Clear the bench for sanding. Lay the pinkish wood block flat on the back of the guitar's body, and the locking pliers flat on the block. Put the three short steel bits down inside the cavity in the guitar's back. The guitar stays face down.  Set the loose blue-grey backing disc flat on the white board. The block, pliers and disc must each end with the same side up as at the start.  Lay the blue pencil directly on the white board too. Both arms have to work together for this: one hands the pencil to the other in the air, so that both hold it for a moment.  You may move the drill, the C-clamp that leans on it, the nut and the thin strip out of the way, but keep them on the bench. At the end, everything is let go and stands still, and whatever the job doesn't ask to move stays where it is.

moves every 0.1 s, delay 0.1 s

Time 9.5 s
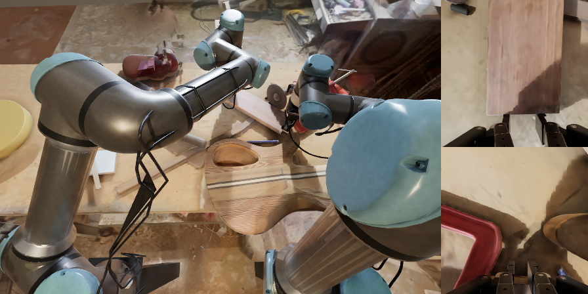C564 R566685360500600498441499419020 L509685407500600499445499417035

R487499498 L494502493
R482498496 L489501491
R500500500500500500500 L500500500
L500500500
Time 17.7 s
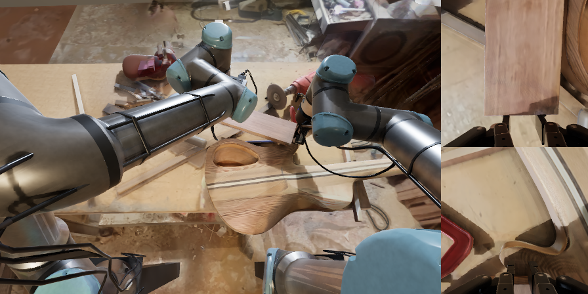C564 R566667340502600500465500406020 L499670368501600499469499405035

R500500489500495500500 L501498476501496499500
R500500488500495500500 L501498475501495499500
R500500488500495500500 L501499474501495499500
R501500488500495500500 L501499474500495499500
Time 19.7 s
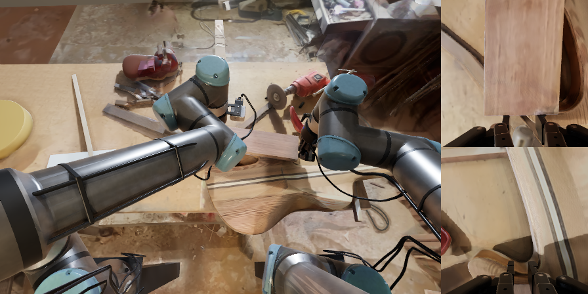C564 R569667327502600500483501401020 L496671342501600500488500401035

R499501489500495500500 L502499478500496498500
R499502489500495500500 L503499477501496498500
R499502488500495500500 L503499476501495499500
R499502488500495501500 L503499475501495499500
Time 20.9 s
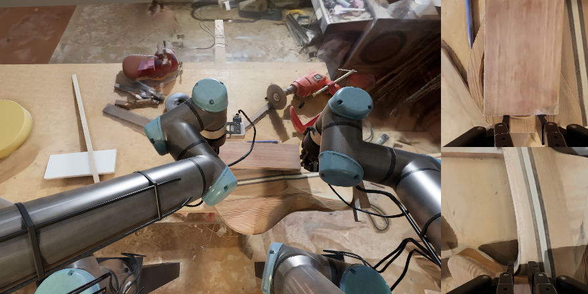C564 R569668319503600501495501400020 L496671326502600500500500400035

R499502489500495500500 L503499479501496499500
R498502489500495501500 L503499479501496499500
R498502489499495501500 L503499479501496499500
R498502489499495501500 L503500478500496499500
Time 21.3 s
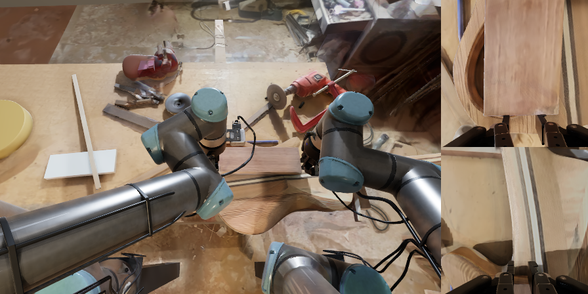C564 R569668317503600502499502400020 L496672320502600501504501400035

R498503488499495501500 L503500477500495499500
R498503488500495501500 L503500477500495499500
R498503489500495501500 L503500478500495498500
R498503489500495500500 L503500479500496498500
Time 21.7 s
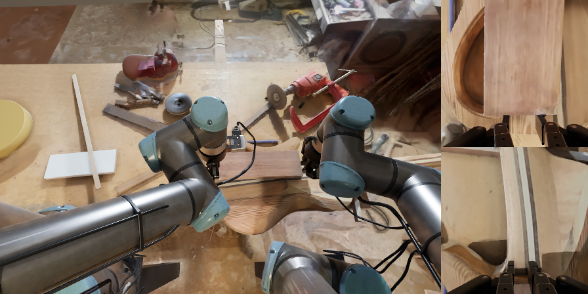C564 R569669314503600501503501400020 L496672315501600501508500400035

R498502490500496500500 L503499481501496498500
R498502491500496500500 L503499483501497499500
R498502492499496500500 L504499485501497499500
R498502492499497501500 L503499487
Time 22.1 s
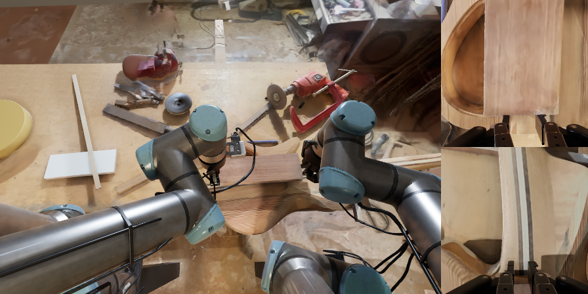C564 R569669312504600502506502400020 L496673310502600501511501401035

R498502493499497501500 L503499488500498499500
R498502493 L503499489
R497502494 L503499490500498499500
R497502494500498501500 L503499491
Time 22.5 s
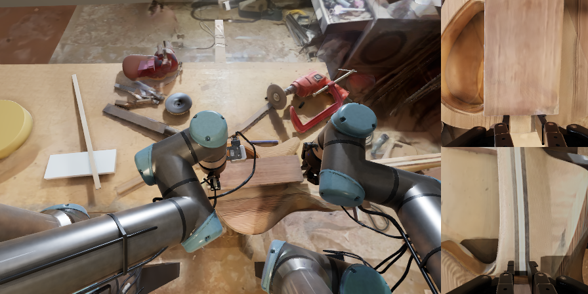C564 R569669311503600502509501400020 L496673307502600501513501401035

R497502495 L503499492500498499500
R498502495500498501500 L503499493
R498502496 L503499493
R498502496500498500500 L503498494501499498500
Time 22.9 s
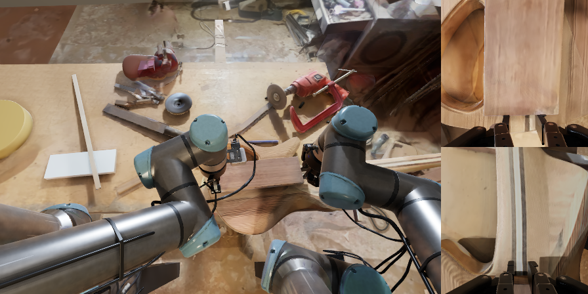C564 R569669310503600502510502400020 L496673305502600501515501401035

R498501497 L503498495
R498501497 L503498495501499498500
R498501497499498500500 L503498496
R498501497 L503499496
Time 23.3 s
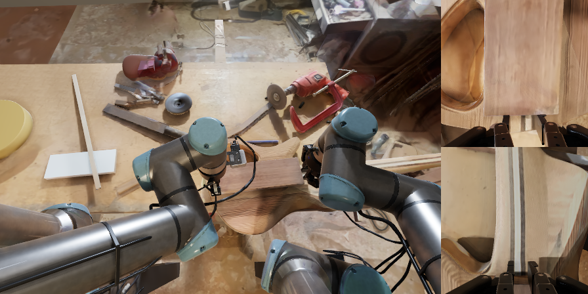C564 R569669309504600502511502401020 L496673304502600501515501401035

R498501497 L503499496500499499500
R497502497 L503499496
R497501497 L503498496
R497502497 L503498496
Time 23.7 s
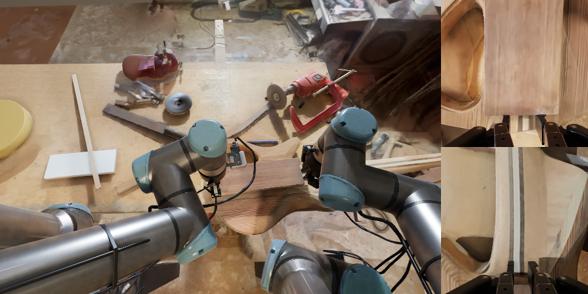C564 R569669309504600502512501401020 L496673303502600501516501401035

R497502497500498501500 L503498496500499499500
R498502496 L503498496
R498501497 L503498496
R498501497 L503498497
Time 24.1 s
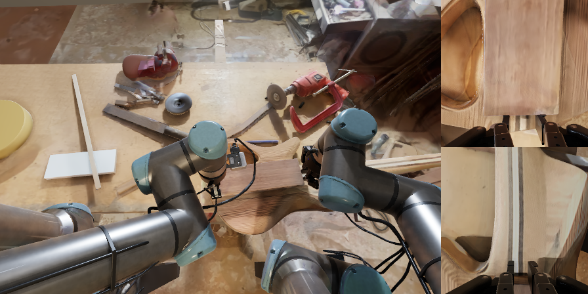C564 R569670308504600502513502401020 L496673302502600501517501401035

R498501498 L503498498
R497501498 L503498499
R497501499 L503498500
R497501499 L503498500
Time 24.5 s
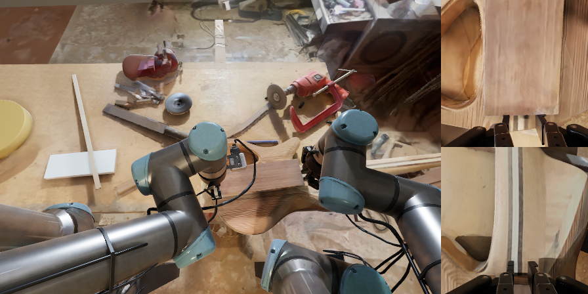C564 R569669308504600502513502401020 L496673302502600501517501402035

R497501499 L503498500
R498501499 L503498500
R498501499 L503498500
R498506499 L503503500
R498512499 L503508500
R498513499 L503510500
R497513499 L503510500
R502509499 L498507500
R506506500 L494504499
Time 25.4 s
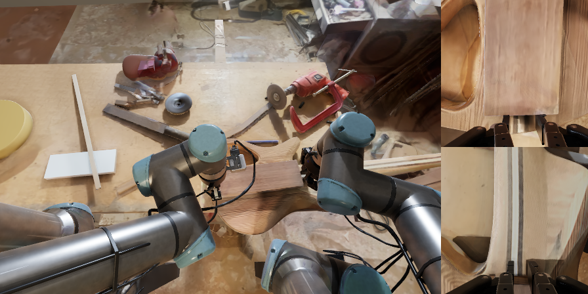C564 R569672308504600502513502401020 L496676302503600501517501402035

R508503500 L493501499
R509500500 L491499499
R507487501499500500505 L492486500500500500540
R505474501499500500505 L494473500500500500540
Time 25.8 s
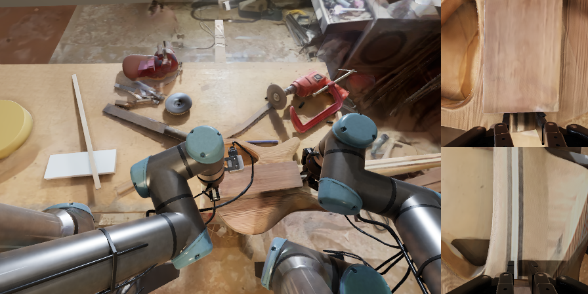C564 R571673308503600502513502401020 L495676301503600501517501401035

R505459504499500500505 L494460503500500500540
R506449507500500500505 L495449507500500500540
R505458506 L496457507500500500540
R504470504 L497469506500500500527
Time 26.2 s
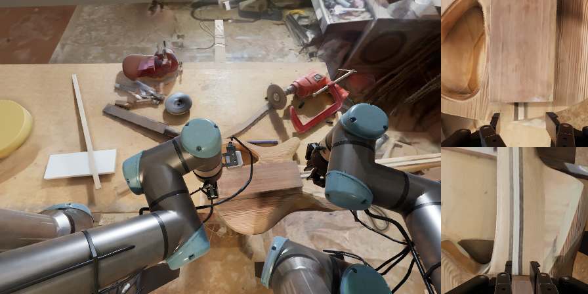C564 R572663309503600502513501401025 L493667302503600501517501401075

R502482502 L498481504500500500513
R501491501 L499490502500500500512
R501496500 L500495501500500500507
R501498500 L500497501
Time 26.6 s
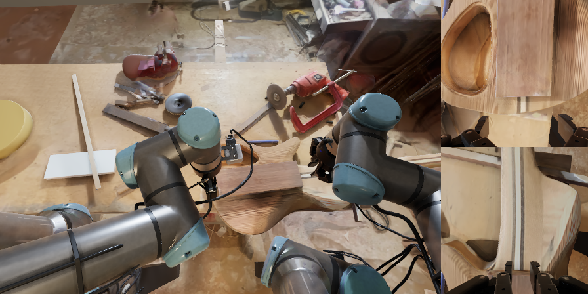C564 R573659310503600502513502401025 L493663303503600501517501401087

L500498501
hold
hold
hold
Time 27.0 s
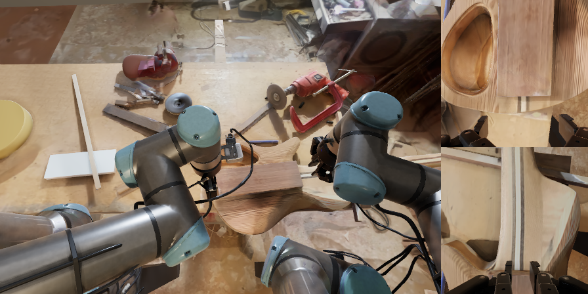C564 R573659310503600502513501401025 L493662303503600501517501401087

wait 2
L500500503
L500499513
L499498528501502500500
L498497548501504501500
L494496568501505501500
L487497589500507501500
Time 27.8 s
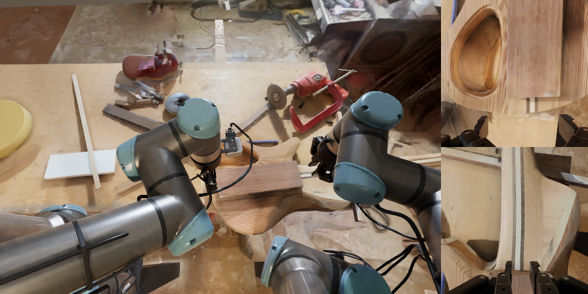C564 R573659310503600502513502401025 L492661313503600502515501401087

L476500607500508501500
L463504622500509502500
L467505598500508501500
L454509605499508502500
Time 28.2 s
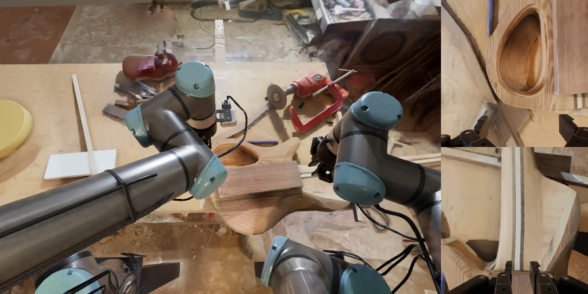C564 R573659310503600502513502401025 L487661336502600502509502400087

L440513611499509502500
L448512588499507501500
L433517596499507501500
L419522599499508501500
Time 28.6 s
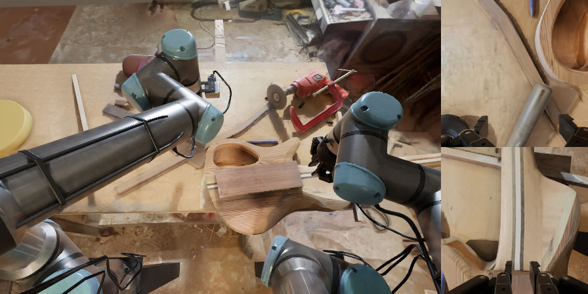C564 R573659310503600502513502401025 L475663360501600501502501400087

L432519578499506501500
L419523582499507501500
L410526579499507501500
L401528577499507501500
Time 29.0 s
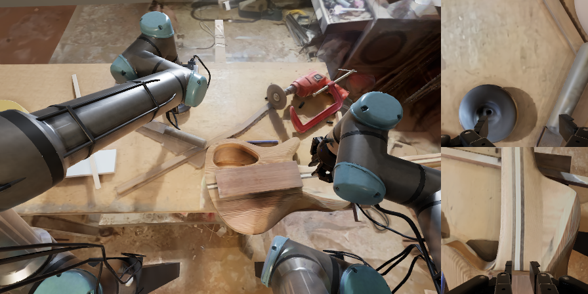C564 R573659310503600502513502401025 L457668380501600501496501400087

L420523559499506500500
L423523550499505500500
L433521539499504500500
L446517530499503500500
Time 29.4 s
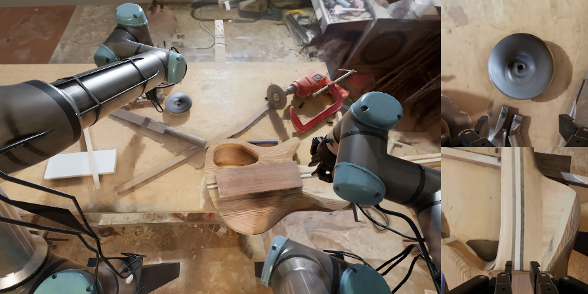C564 R573659310503600502513501401025 L435674396500600500491500400087

L462513520
L477509512
L488506506
L494504502
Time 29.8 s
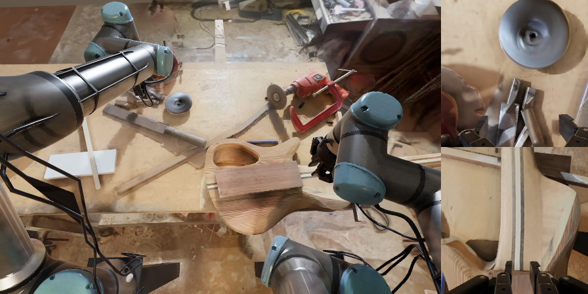C564 R573659310503600502513501401025 L428676400500600500490500401087

L497503501
L499502500
hold
hold
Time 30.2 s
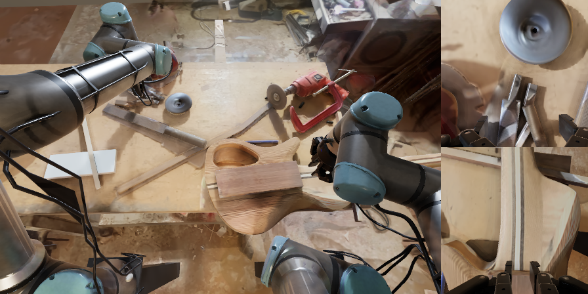C564 R573659310503600502513501401025 L427676400500600499490499401087

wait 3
L495497500
L489496501
L483494502501501500500
L483493503
L487500503
L491506502
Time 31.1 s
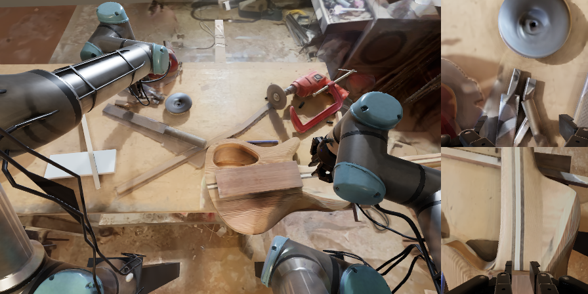C564 R573659310503600502513501401025 L424676400500600499489499401087

L495513502
L497515501
L497520500
L498521499
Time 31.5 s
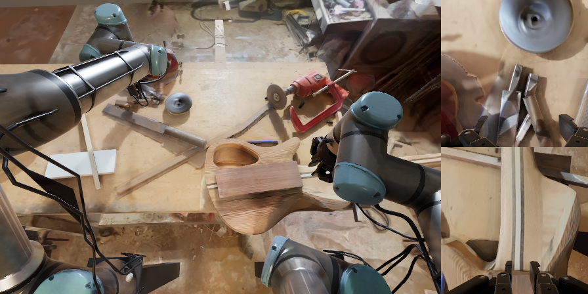C564 R573659310503600502513501401025 L423678401501600500489500401087

L498523499
L498520499
L498521499
L498522500
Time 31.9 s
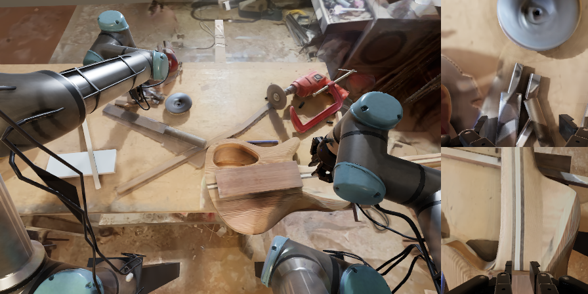C564 R573659310503600502513501401025 L423683401501600500489500401087

L498524500
L499521500
L499516499
L499511499
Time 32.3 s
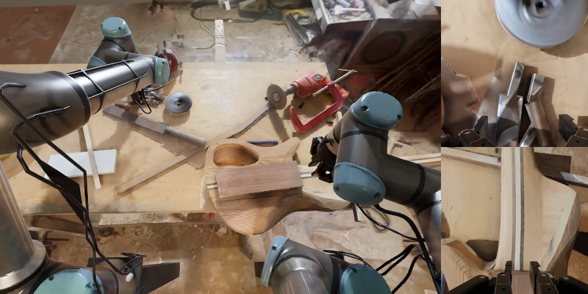C564 R573659310503600502513501401025 L423688401501600500489500401087

L499507499499500500464
L499504499499500500464
L499503499500500500464
L499501500
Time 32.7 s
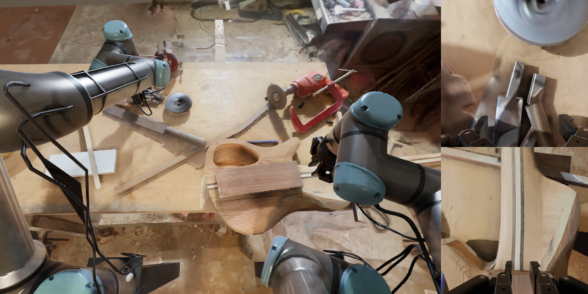C564 R573659310503600502513501401025 L423690401500600500489500401078

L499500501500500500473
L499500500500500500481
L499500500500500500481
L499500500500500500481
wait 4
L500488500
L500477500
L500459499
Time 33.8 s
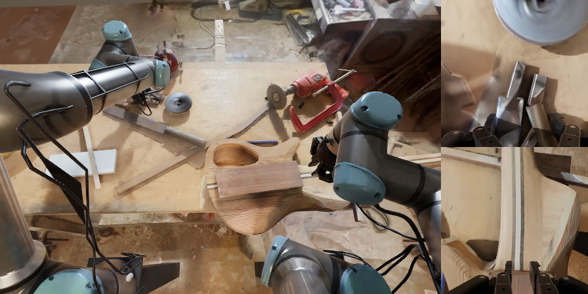C564 R573659310503600502513501401025 L423690400501600499489499401070

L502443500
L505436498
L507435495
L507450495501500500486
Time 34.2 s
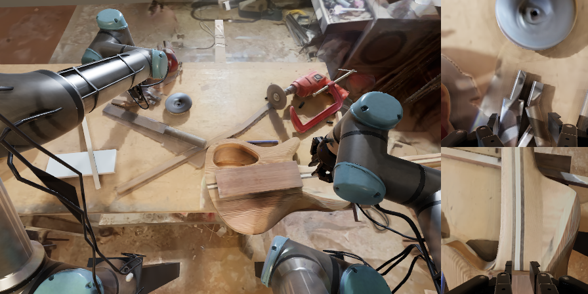C564 R573659310503600502513501401025 L423677400501600499489499401059

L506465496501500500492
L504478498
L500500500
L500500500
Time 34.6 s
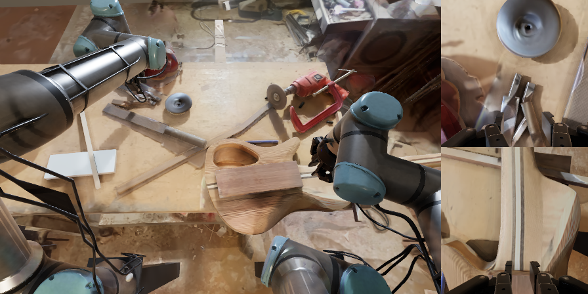C564 R573659310503600502513501401025 L424670399501600500489500401051

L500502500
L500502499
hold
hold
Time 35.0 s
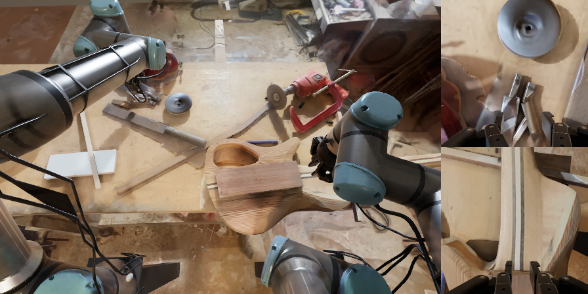C564 R573659310503600502513501401025 L424671399501600500489500401051

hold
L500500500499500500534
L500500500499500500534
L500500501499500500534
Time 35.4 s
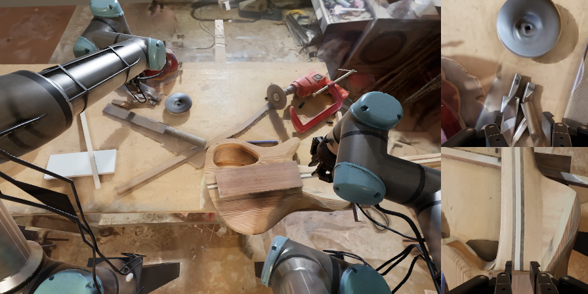C564 R573659310503600502513501401025 L424671399500600500489500401051

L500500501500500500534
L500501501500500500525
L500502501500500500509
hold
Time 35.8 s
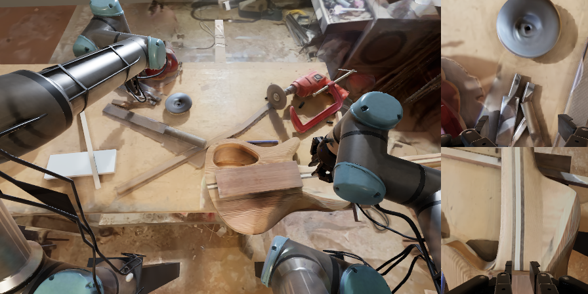C564 R573659310503600502513501401025 L424670399500600499489499401085

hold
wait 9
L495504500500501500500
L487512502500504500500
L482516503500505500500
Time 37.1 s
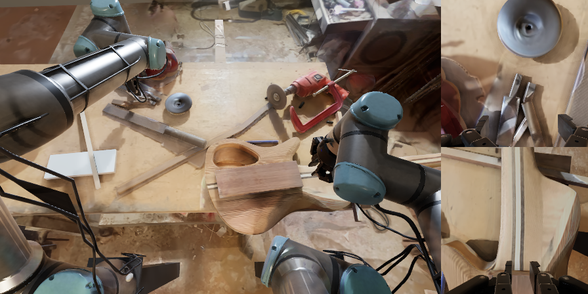C564 R573659310503600502513501401025 L423671399500600500488500401085

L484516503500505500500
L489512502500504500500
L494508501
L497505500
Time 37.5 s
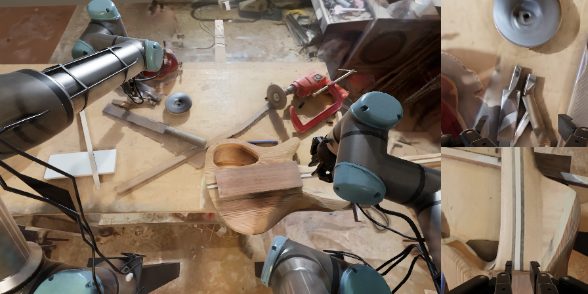C564 R573659310503600502513501401025 L420674400501600500484500401085

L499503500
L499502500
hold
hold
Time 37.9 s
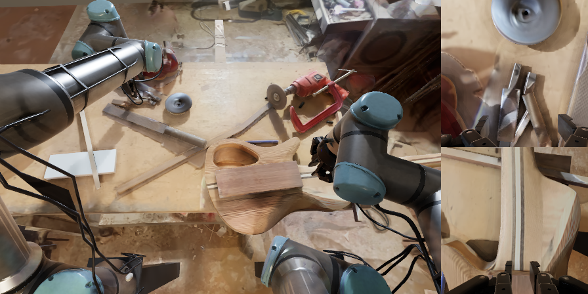C564 R573659310503600502513501401025 L420675400501600500484500401085

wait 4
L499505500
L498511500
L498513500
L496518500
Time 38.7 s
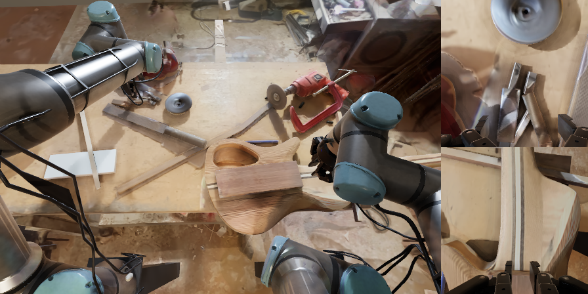C564 R573659310503600502513501401025 L419677400501600500484500401085

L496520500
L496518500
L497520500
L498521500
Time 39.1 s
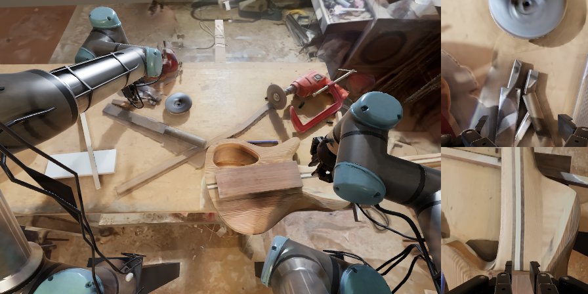C564 R573659310503600502513501401025 L418681400501600500484500401085

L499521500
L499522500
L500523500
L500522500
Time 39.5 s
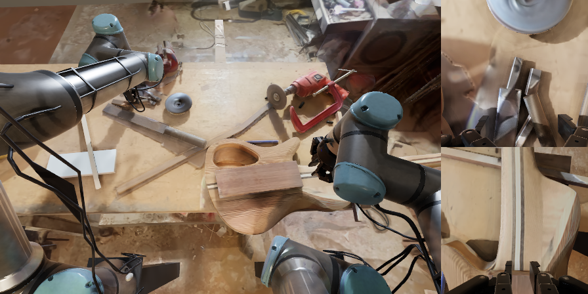C564 R573659310503600502513501401025 L418686400501600500484500401085

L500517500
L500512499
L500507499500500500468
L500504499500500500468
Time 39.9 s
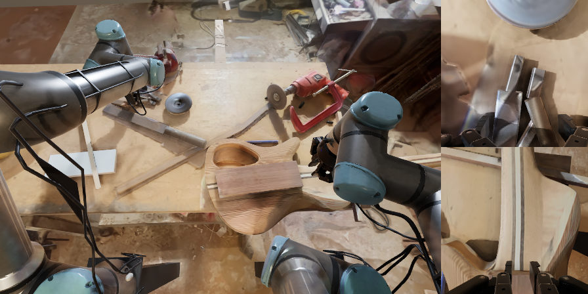C564 R573659310503600502513501401025 L418689400501600500484500401085

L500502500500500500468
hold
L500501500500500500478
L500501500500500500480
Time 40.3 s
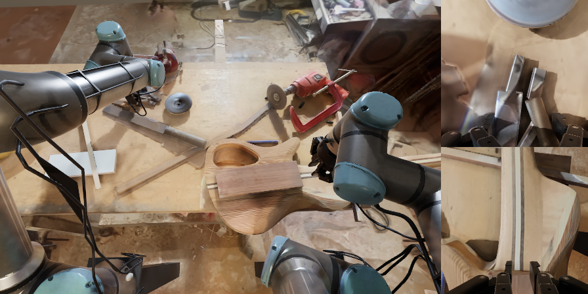C564 R573659310503600502513501401025 L418690400501600500484500401074

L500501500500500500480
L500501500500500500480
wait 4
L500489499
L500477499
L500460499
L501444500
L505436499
